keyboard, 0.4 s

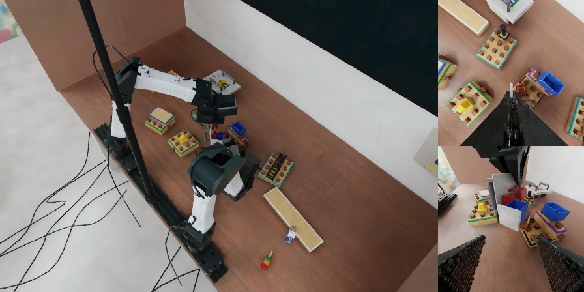R 18 983 674, -38 28 88, 92 1 39, 82. L -20 926 805, 11 86 50, 99 -4 -15, 4. Camera 1070, 0 81 59, 100 0 0

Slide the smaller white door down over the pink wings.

L> d1 f3 s2 i1 q2 x4
